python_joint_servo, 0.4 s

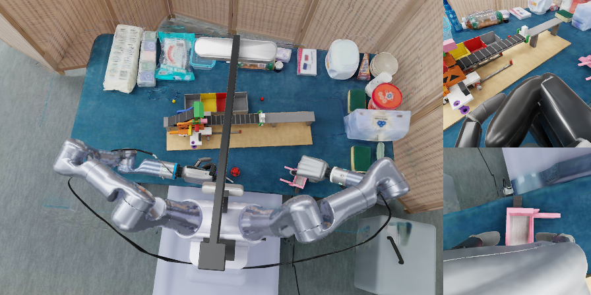R joints 32 -66 -19 -67 -134 77 1, 212 -312 62, -22 4 -98, 24 97 -2, 53, tips -14 92 128, -23 140 135, -28 81 85, -45 82 78, -63 85 73. L joints -32 -74 -7 -100 155 54 71, 211 43 165, 70 -45 -56, -53 -85 2, 30, tips -4 92 121, 14 122 147, 16 84 79, 34 89 74, 51 87 66. Camera -70 -10 1304, 29 3 -96, 9 -100 0
right.servo_j([0.564, -1.156, -0.325, -1.165, -2.344, 1.337, 0.013])
right.gripper.move(0.053)
right.move_thumb(-0.014, 0.092, 0.128)
right.move_index(-0.023, 0.140, 0.135)
right.move_middle(-0.028, 0.081, 0.085)
right.move_ring(-0.045, 0.082, 0.078)
right.move_little(-0.063, 0.085, 0.073)
left.servo_j([-0.557, -1.285, -0.119, -1.754, 2.710, 0.947, 1.236])
left.gripper.move(0.030)
left.move_thumb(-0.004, 0.092, 0.121)
left.move_index(0.014, 0.122, 0.147)
left.move_middle(0.016, 0.084, 0.079)
left.move_ring(0.034, 0.089, 0.074)
left.move_little(0.051, 0.087, 0.066)

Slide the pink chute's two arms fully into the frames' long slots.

right.servo_j([0.540, -1.216, -0.320, -1.105, -2.338, 1.348, 0.002])
right.gripper.move(0.060)
right.move_thumb(-0.014, 0.092, 0.127)
right.move_index(-0.023, 0.139, 0.135)
left.gripper.move(0.034)
